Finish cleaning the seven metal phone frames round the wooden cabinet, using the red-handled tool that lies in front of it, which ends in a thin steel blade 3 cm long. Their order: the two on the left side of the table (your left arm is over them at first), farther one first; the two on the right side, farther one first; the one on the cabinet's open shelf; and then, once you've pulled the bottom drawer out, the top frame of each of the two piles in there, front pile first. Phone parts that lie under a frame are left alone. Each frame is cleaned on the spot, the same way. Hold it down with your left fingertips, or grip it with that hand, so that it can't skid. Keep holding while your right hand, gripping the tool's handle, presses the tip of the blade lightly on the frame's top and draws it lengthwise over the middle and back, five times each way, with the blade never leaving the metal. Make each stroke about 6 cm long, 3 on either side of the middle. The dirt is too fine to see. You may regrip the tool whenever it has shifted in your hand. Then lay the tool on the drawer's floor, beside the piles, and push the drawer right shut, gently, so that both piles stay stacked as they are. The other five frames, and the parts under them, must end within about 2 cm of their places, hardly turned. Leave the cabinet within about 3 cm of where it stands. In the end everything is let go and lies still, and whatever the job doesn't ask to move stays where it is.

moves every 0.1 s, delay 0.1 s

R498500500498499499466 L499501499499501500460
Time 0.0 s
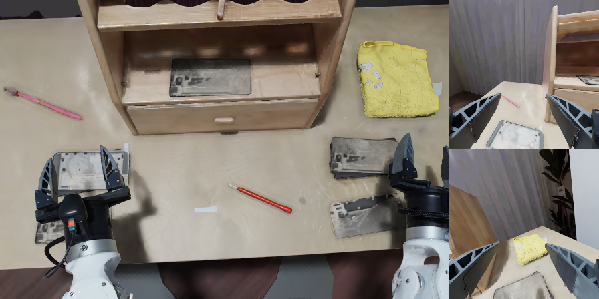C573 R593662305515507599593532483082e557656166 L437658298473514595596502527083e453654157

R497501499496498499466 L499502498498503500460
R494500498492496498478 L497504497495506501460
R492500497488494497495 L495506496493508502468
R489498497486493495500 L493506494492509503480
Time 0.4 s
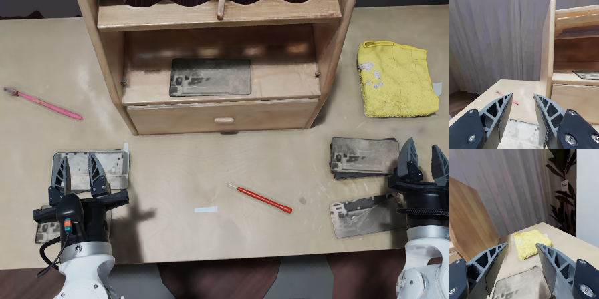C573 R591664304511516598594529484049e560656165 L437660297480519596598504520032e450653156

R488498497484492495500 L493507493491511503493
R486498497483491495500 L493507493490512502500
R487496497484491494500 L492507493490511502500
R487496498484491494500 L492507493491511503500
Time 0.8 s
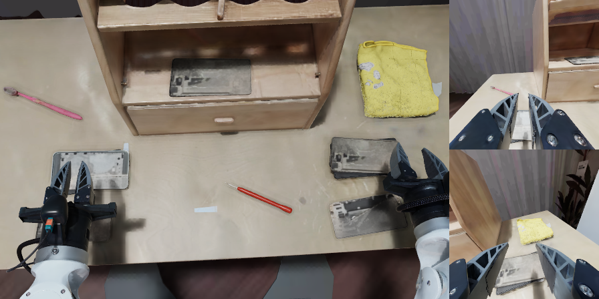C573 R586665302502539592598519490048e568655168 L436664294495532595600508503019e439651155

R486497498484491495500 L492508493491512503500
R486496499484491495500 L492508493491511502500
R486496499484491495500e581464519 L491508494491510502500
R487499496482490493500e589448524 L492509494491510503500
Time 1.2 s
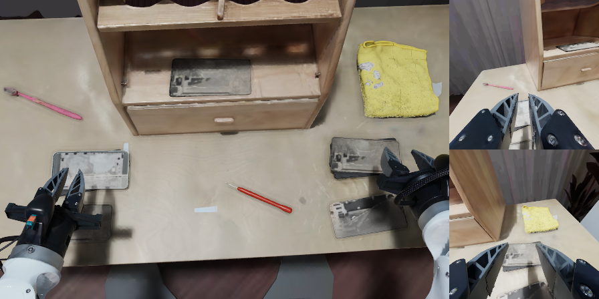C573 R580665300495560580599512497048e583651176 L434667291510545589598509485019e427648156

R487502494481490492500e577442533 L492508495491510503500
R488503494480489492500e563441541 L493508495491510502500
R490502496481490492500e547445546 L492507495492510502500
R491501497483490492500 L493507495492509502500
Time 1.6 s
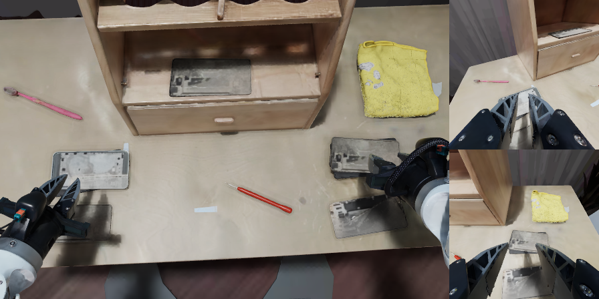C573 R574666298490579561599506509048e609631189 L432670288521556580595509469019e416644159

R489501498485490493500 L493507495492509502500
R484504497488488495500e516458535 L494507495493509502500
R482506496491486495500e512459529 L493507496493508502500
R478511494495483496500 L494507496493508501500e475480513
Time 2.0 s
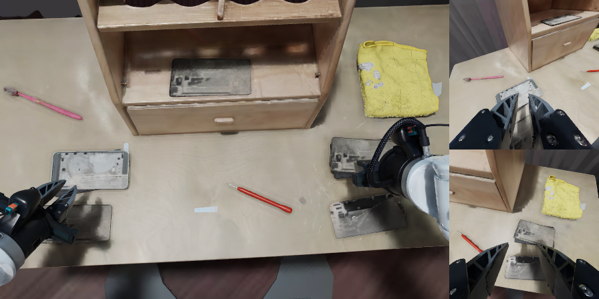C573 R567668295488590542597501525048e618615205 L430674286530565570589507455019e406638163

R474513493497482497500 L493506496493508502500e475479513
R472515490497481498500 L494507495493507502500
R471515491498480498500 L497506496494506501500
R472516491499480498500 L497505497495505501500
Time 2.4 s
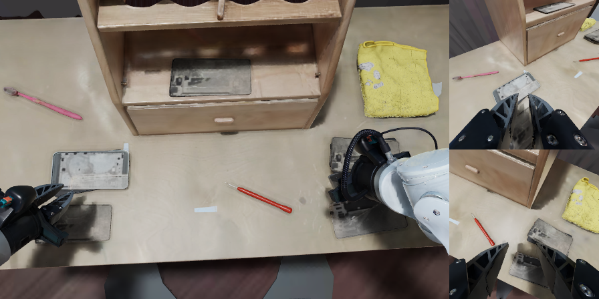C573 R556673292481592534587500549048e618607212 L428676284536572559584504445019e397631167

R469516491499480499500 L497505497496504501500
R469516490498481499500 L498504498497503500500
R469516491498481499500 L499503498498503500500e491488506
R482509495499488499500 Le492489504
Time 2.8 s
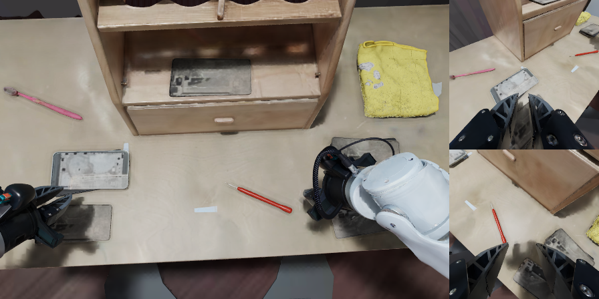C573 R544679288474593526569499572048e616605219 L427677283539575554580501441019e394628170

R484508495499490500500 L499502499
R482509495499488499500 L500502499498501500500
R480511494499488499500e493495517 L499502499
R489506497500494500500e496491513
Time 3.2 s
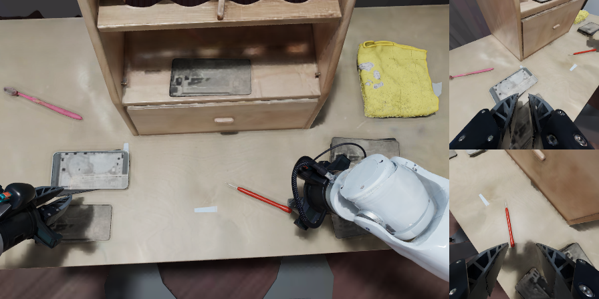C573 R536683285471593520556500583048e614606224 L427677283539576552579501439019e392625171

R493504498500495499500
R492505498499494499500
R490505497499493500500
R492504499500495500500 Le495492502
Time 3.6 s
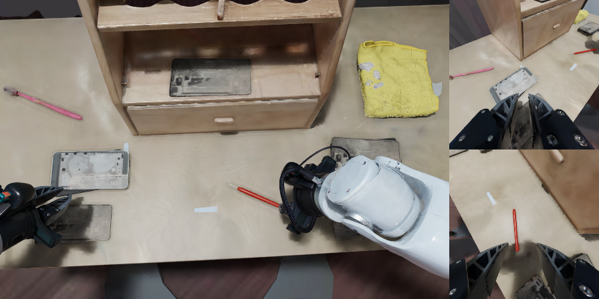C573 R532685284470594517549500587048e612604228 L427678283539576552579501439019e392625171

R493504499500496500500e496491510 Le494491503
R495503499e497489510 L499502499
R498502499500497499500 L500501499499501500500
R495502499500496499500
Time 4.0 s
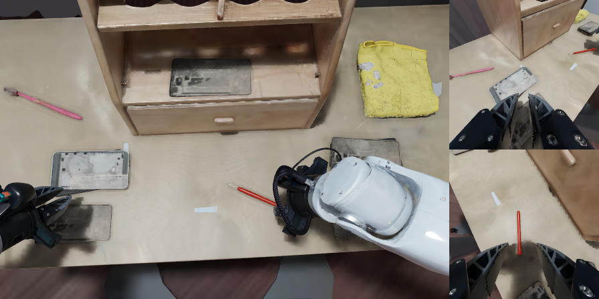C573 R530687283469594515544500590048e611601231 L427678282539576551579500439019e390623172

R494503499500496499500
R497502500
Re499494504
Re499494503
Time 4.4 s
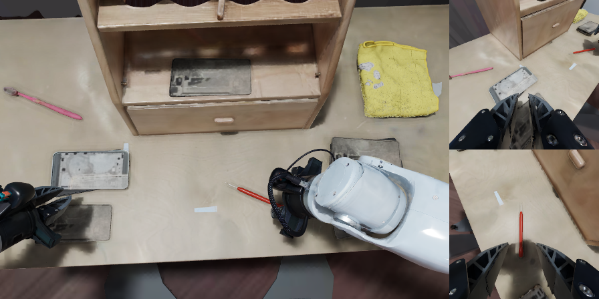C573 R528687282469594514540500591048e610601233 L427678283540576551579500438019e390622172

hold
hold
hold
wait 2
R499503500500500500488
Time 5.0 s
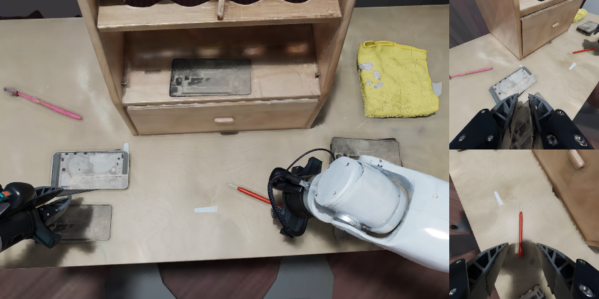C573 R528687283469594514540500592048e609600233 L427678282540577551579500438019e390622172

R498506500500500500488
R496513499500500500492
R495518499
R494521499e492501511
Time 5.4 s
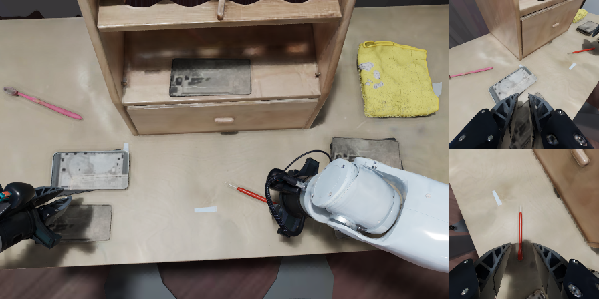C573 R527691283469594515540499591037e608601235 L427678282540577551579500438019e390622172

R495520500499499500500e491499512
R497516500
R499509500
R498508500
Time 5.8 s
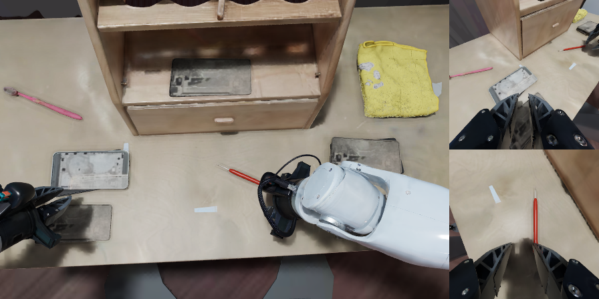C573 R525697283469594514540500592037e605602238 L427678282540577551579500438019e390622172

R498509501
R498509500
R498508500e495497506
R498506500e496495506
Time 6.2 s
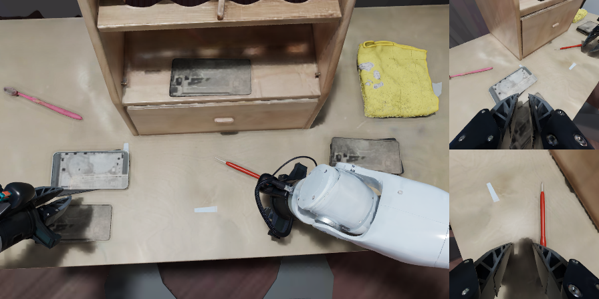C573 R524700283468594513540500592037e604603239 L427678282540577551579500438019e390622172

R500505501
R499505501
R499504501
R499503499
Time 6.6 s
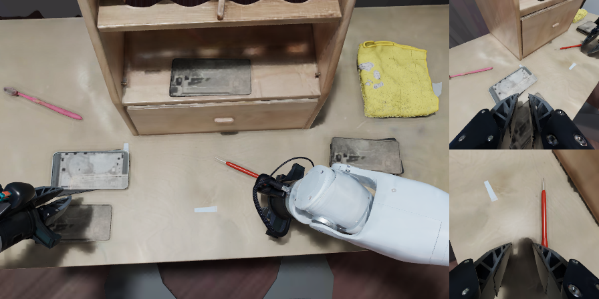C573 R523702284469594514540500592037e602602241 L427678282540577551579500438019e390622172

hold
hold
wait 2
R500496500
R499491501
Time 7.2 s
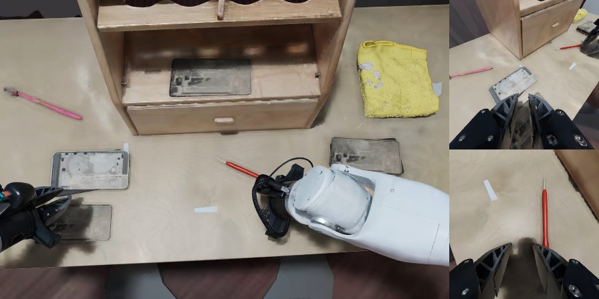C573 R523703283469594513540500592037e602602241 L427678282540577551579500438019e390622172

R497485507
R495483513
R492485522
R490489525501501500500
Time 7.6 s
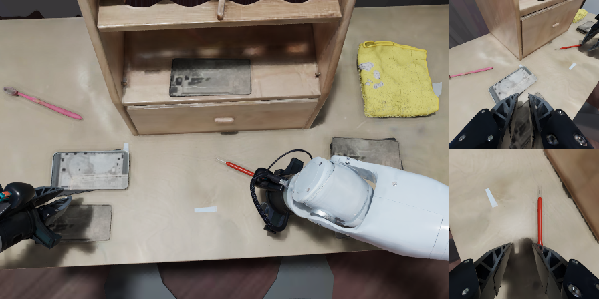C573 R522698286469594513539500592037e601601242 L427678282540577551579500438019e390622172

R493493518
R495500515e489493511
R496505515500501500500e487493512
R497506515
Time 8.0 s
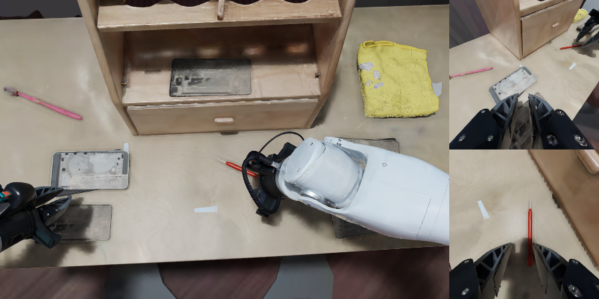C573 R518697293469594514541500591037e597600246 L427678282540577551579500438019e390622172

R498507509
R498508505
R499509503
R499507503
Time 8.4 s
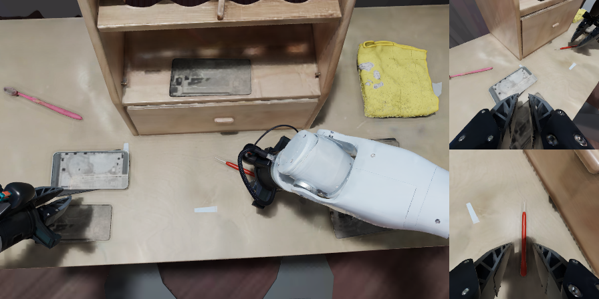C573 R517699297469594515541499591037e594600249 L427678282540577551579500438019e390622172

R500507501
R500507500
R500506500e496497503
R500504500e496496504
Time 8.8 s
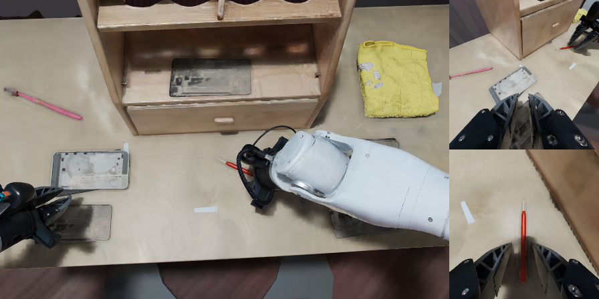C573 R517702297469594514541500591037e592601250 L427678282540577551579500438019e390622172

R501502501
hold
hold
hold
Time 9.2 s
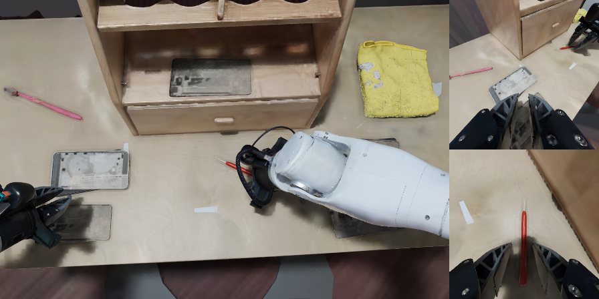C573 R517703298469594514541500591037e591600251 L427678282540577551579500438019e390622172

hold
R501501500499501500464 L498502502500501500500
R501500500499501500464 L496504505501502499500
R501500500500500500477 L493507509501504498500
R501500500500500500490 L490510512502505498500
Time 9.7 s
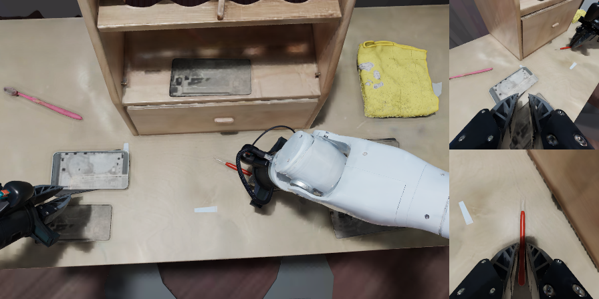C573 R517703298469594514541500591011e591600251 L426679284542576550577500436019e389622174

R501500500500500500490 L487512515502506498500
R501500500500500500490 L487514514501506498500
R501499496 L487513515502505498500
R501497492501500502490 L488512514502505498500
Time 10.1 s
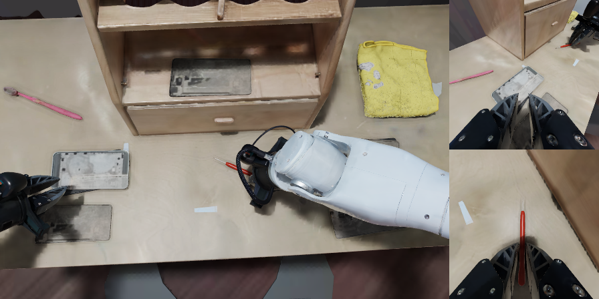C573 R517703298469594514541500591011e592600250 L422684289549573549571500430019e388621181

R499496486502500506490 L489512513501505498500
R499496483504500508490 L490511512501505498500
R499499486506500512490 L492510511502504499500
R498500491507500515490 L492510510502503499500
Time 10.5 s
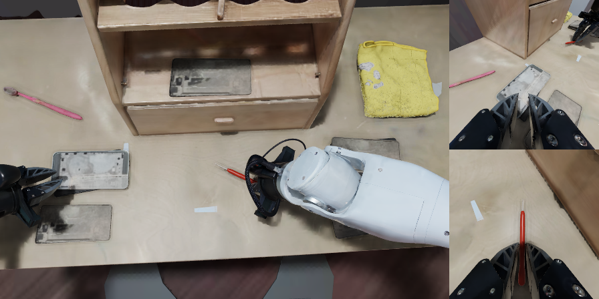C573 R517701293460590519541499591011e598600246 L418688294554570546565500424019e389624187

R501502494506500516490 L494509508501503498500
R501504494506500516490 L495508507
R502505495507500516490 L496506506500502499500
R503506496507500517490 L497506505501503499500
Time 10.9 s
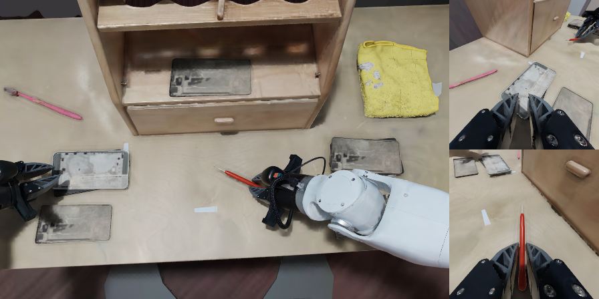C573 R516701292440575528541499591011e605603238 L415692297557568545562500422019e390627192

R504506496507501517490 L496505505
R505507497507501516490 L497504504
R505508497506500514490 L499502503500501500500
R504509497506500513490 L500502502
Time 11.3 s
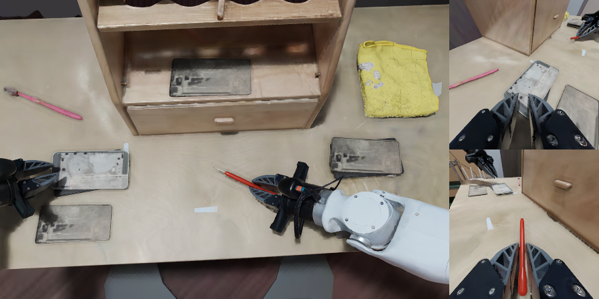C573 R516701292423553535541499591011e607608233 L414693298558568545561500421019e391628195

R502508498504500510490 L500502501
R502508498502500506490 L500502501500501499500
R500499499501501503490
R499492500e505500493
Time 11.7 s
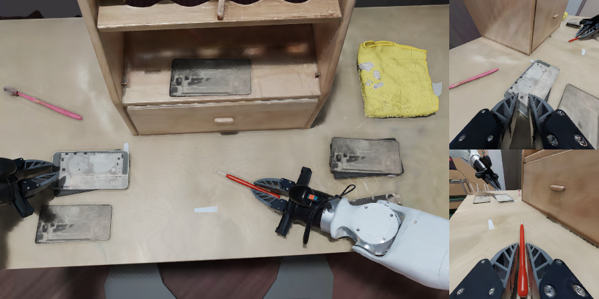C573 R517702291417541538541500591011e607613231 L413694299559567544560500420019e392629196

R492485499499501499490 L501501501
R484479501499501498490 L501501501
R473480500498502497490
R468483501498503497490 L499500501
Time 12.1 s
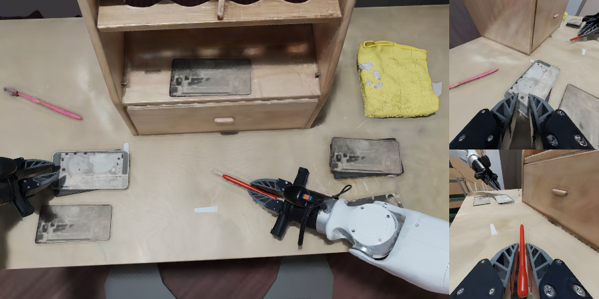C573 R514698291419545539543501590011e608612230 L414694299559567544560500420019e392629197

R462486499497502497490
R461488499497502496490 L500501501
R461488499498503496490 L500501500500501500500
R460488498497503496490e485510513
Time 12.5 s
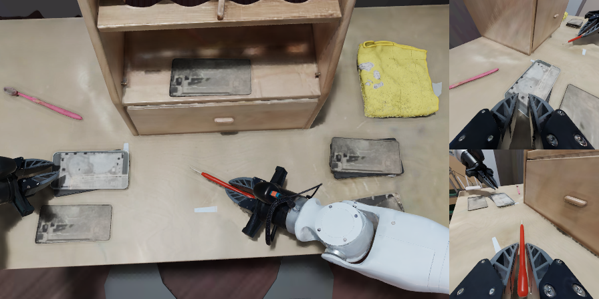C573 R501695290425553541548501587011e604612235 L413695299560567544560500420019e392629197

R460488498497502496490e482512514
R460488499497503497490
R461489498497503497490 L500501500
R460489497497502496490
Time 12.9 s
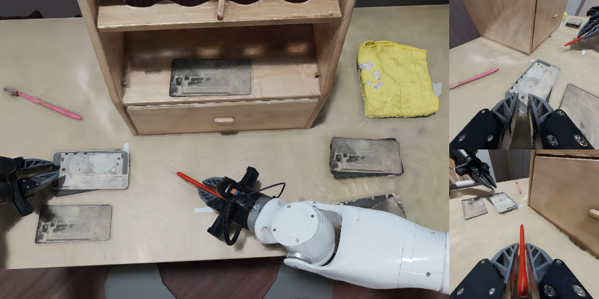C573 R487693290432560542553501585011e597616241 L413695299560567544559500419019e392629197

R460489498497502496490
R460488499497503496490
R462490500497503496490e467514513
R462490500497503496490e465515511
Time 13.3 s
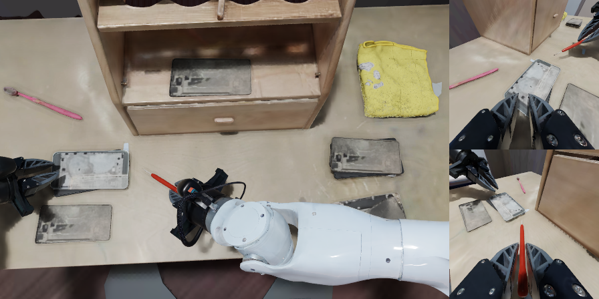C573 R473690288439567542557501582011e584619248 L413695299560567544559500419019e392629197

R463491500496504496490
R461490499497503496490
R464490500497503497490
R469492499497503497490
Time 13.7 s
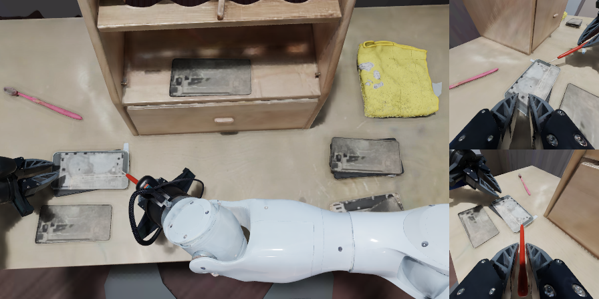C573 R460687287446574541561501579011e570623252 L413695299560567544559500419019e392629197

R476493500498502497490
R480494500499501498490
R484495501499502499490e481506499
R486496501e484506498
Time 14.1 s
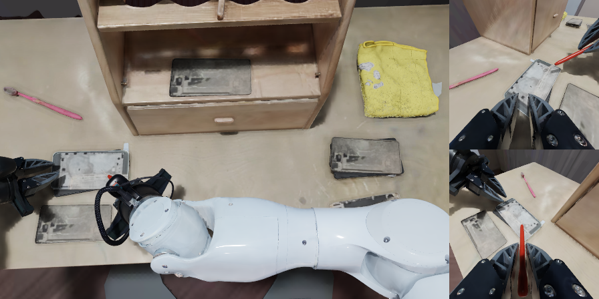C573 R451686287451577540563500577011e559625254 L413695299560567544559500419019e393629197

R488497499498501500490
R491497500499501499490
R492496501
R492497500499501499490
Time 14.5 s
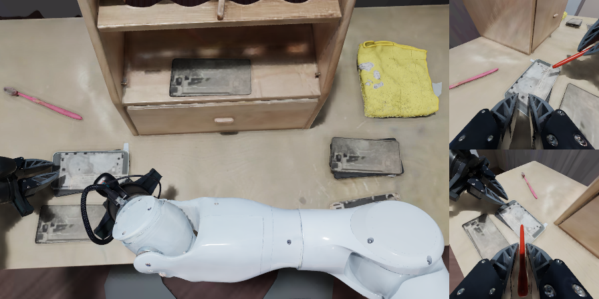C573 R447685286453578540565500576011e554626253 L413695299560567544559500419019e393629197

R492497501
R491495501
R495497501
R497497500
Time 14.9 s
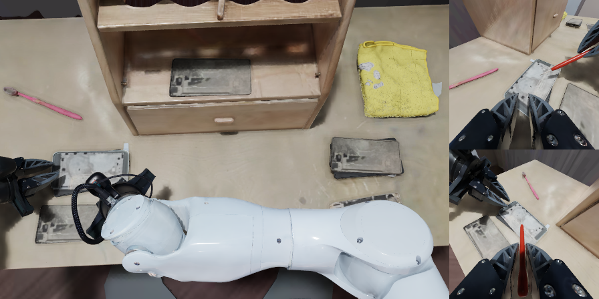C573 R445685286454579540565500576011e551626253 L413695299560567544559500419019e393629197

R498498500
R498498500
R498498500
R498498500
R498498500
hold
